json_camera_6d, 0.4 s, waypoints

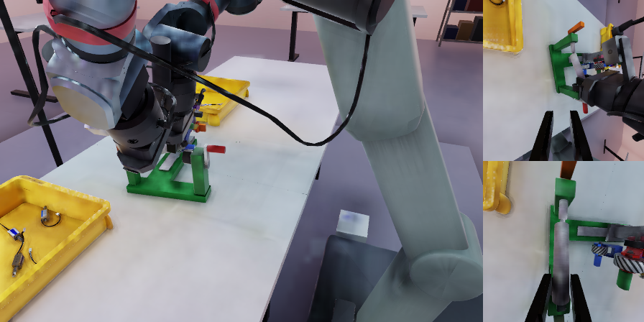R -162 -39 777, -15 72 68, 16 -66 74, 24. L -169 -19 626, -2 33 94, 30 -90 32, 21. Camera 538, -1 -84 -54
{"right": {"position": [-0.162, -0.039, 0.777], "rotation": [-0.977, -0.214, 0.018, 0.158, -0.659, 0.736], "gripper": 0.024}, "left": {"position": [-0.169, -0.019, 0.626], "rotation": [-0.953, -0.291, 0.081, 0.301, -0.897, 0.324], "gripper": 0.021}}

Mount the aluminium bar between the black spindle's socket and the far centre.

{"right": {"position": [-0.166, -0.038, 0.779], "rotation": [-0.971, -0.238, 0.003, 0.164, -0.663, 0.730], "gripper": 0.000}, "left": {"position": [-0.169, -0.019, 0.626], "rotation": [-0.953, -0.290, 0.081, 0.301, -0.897, 0.324], "gripper": 0.021}}
